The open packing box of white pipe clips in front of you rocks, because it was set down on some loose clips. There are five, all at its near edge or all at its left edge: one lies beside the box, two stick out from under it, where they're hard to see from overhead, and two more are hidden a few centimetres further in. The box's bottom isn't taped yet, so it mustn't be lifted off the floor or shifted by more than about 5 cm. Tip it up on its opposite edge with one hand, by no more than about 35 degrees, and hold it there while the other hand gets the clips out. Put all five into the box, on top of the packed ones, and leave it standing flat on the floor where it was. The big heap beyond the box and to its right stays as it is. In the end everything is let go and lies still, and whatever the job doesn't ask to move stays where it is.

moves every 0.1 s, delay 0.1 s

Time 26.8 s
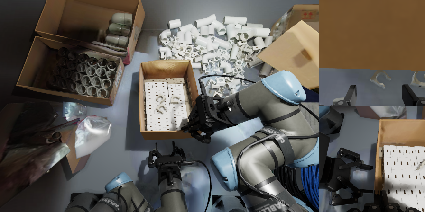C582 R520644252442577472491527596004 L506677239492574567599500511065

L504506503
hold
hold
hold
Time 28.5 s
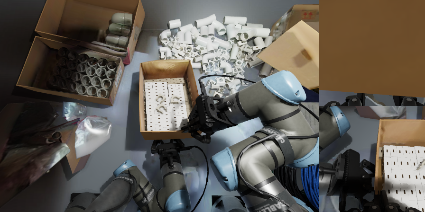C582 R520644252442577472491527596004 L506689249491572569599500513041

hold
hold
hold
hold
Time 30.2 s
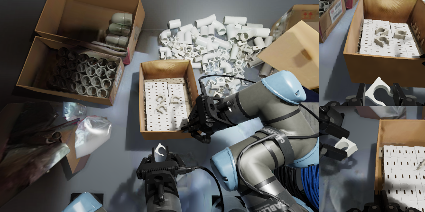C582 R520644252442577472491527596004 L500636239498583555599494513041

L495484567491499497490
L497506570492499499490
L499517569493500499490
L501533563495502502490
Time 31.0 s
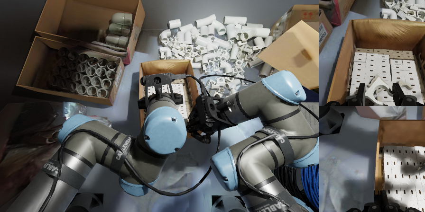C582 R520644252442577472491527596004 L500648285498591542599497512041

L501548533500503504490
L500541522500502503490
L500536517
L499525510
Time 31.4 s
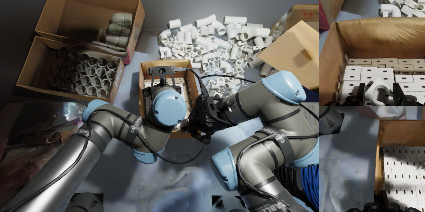C582 R520644252442577472491527596004 L500665295495591541600502508041

L500519506
L500509502500500500517
L500505501500500501517
L499501500500500500517
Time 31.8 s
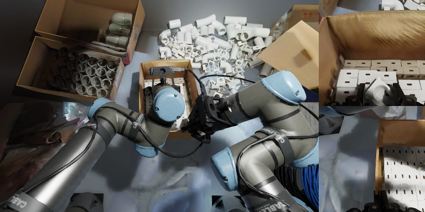C582 R520644252442577472491527596004 L500671297495591541600502509043

L499500500501500500513
hold
hold
hold
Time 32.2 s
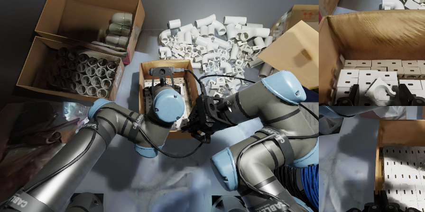C582 R520644252442577472491527596004 L500671297495591541600502509058

hold
L501489499
L501479497
L501460486498499499500
L501449477497499497500
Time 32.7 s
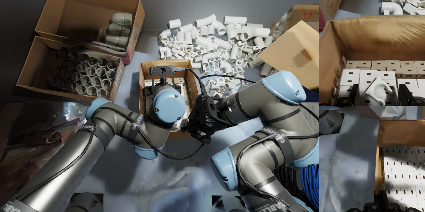C582 R520644252442577472491527596004 L500666296495591541600502509058

L502441466497498496500
L502443461498498496500
L502449452498497496500
L501453448499498496500
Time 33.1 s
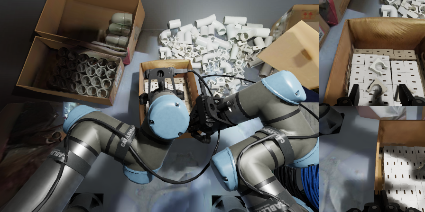C582 R520644252442577472491527596004 L500646284498593537599498511058

L501465440501499497500
L501474436503501498500
L504494433505502500500
L507507434507503501500
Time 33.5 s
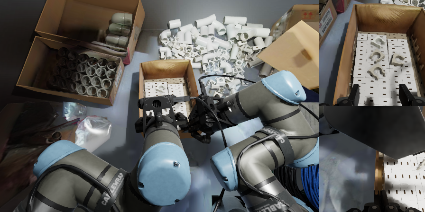C582 R520644252442577472491527596004 L501633262501592539599494512058

L513527440509503502500
L517537447510503502500
L524550462510503502500
L529556474510503503500
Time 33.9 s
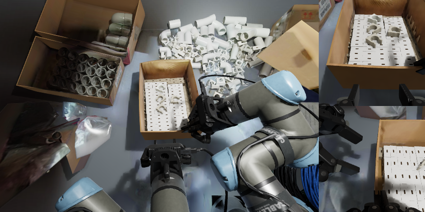C582 R520644252442577472491527596004 L504641242501588548600495508058

L533561490510501503500
L535561498510500504500
L535558507509500503500
L534555511509500503500
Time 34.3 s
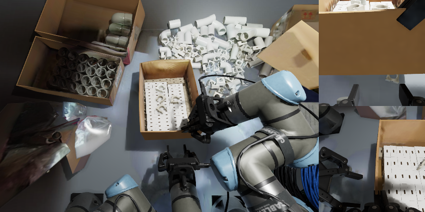C582 R520644252442577472491527596004 L516662236499581559600498505058

L526541512507499502500
L519530510505499502500
L509513505
L504507502
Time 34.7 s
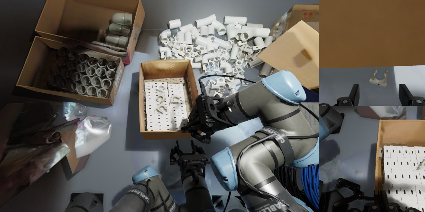C582 R520644252442577472491527596004 L526678240496575566600500506058

hold
hold
L499508507
L498515513
L497522519
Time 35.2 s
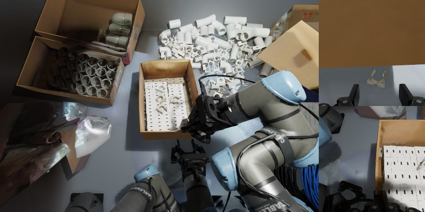C582 R520644252442577472491527596004 L527680242496574567600500506058

L498524520
L499521516
L499516512
L499507505500500500460
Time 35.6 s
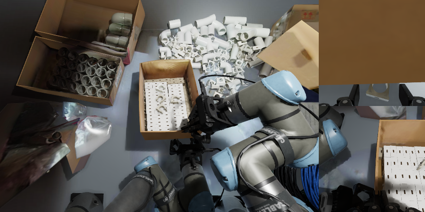C582 R520644252442577472491527596004 L526688248496574567600501506058

L499503503500500500460
L500500500500500500460
L500500500499500500460
L500500500499500500466
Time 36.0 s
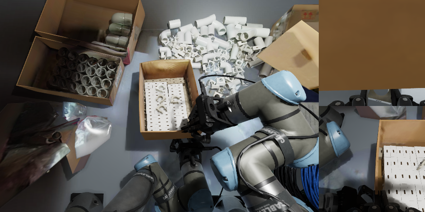C582 R520644252442577472491527596004 L526689249496574567600501506033

L500500500500500499466
L500500501500500499466
hold
hold
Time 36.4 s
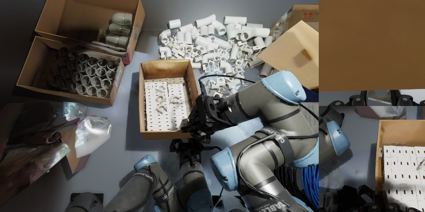C582 R520644252442577472491527596004 L526689249496574567600500506033

hold
hold
L499491492
L498481485
L490463470500501499490
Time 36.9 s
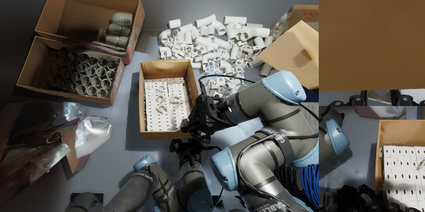C582 R520644252442577472491527596004 L526688248496575566600500506033

L483453462500502498490
R501503499501500500497 L472446457499504498490
R501505497502500501497 L468447459498505497490
R501511493505500501497 L462443470498506497490
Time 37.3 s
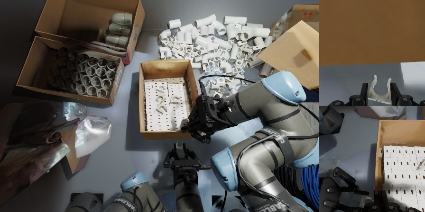C582 R520645252442577473491527596004 L518671235499576566600498503033

R500514490507500501497 L461440479498506497490
R500519487509500500497 L462440503498506497490
R501521486510500500497 L466443518497507496490
R501524485511500501497 L474457542497507496490
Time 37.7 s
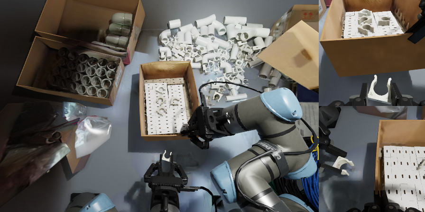C582 R521650248441578480490518598004 L504650230507577563600495495033

R501526485511500501497 L481468553498506496490
R501526486511500501497 L492492567498505498490
R501525487510500501497 L500506571499505498490
R501523490509500501497 L511526569500505500490
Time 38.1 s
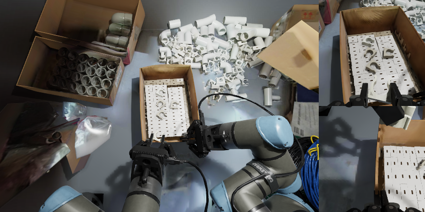C582 R521659243441580491490504599004 L499640250515579559599490488033

R501521491508500501497 L517534563502504500490
R500515494506500500497 L525545554504504502490
R500511496504500500497 L529549550506504503490
R500505499 L528550540506503504490
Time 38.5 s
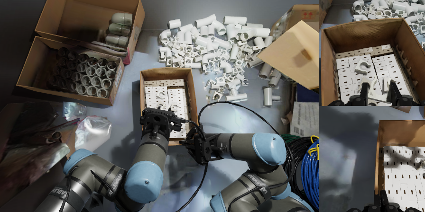C582 R521666240440580499490494599004 L506654273518577561598492482033

R500503500 L526548534505502504490
R500500500 L519542524504501503490
L515537519503501502490
L508526512
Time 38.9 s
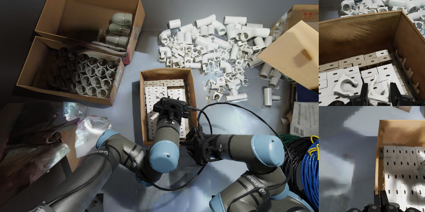C582 R521667239440580499490493599004 L514669284516574565598497479033

L506519508
L503509503500501500517
L501505501500501500517
L501501500500500500517
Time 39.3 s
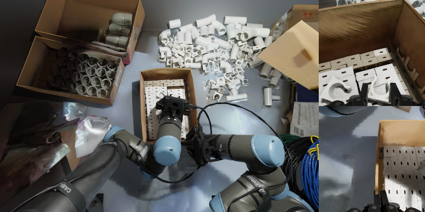C582 R521667239440580499490493599004 L516677287516574566598498479033

L500501500500500500512
hold
hold
hold
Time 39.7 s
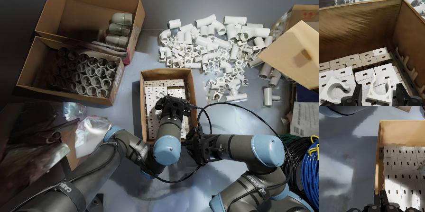C582 R521667239440580499490493599004 L516677287516574566598498478050

hold
R500500500500500500532 L499493498
R500501500500500500532 L498486495
R500501500500500500532 L494471491
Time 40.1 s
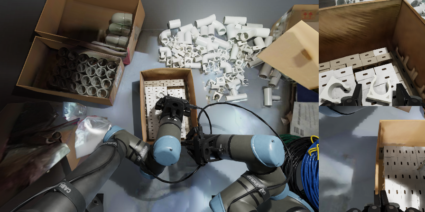C582 R521667239440580500490493599010 L516676287516574566598498478050

R501501500500500500520 L492461488
R506493500500500500508 L488451486
R512485500 L485449486
R521466501 L481447485
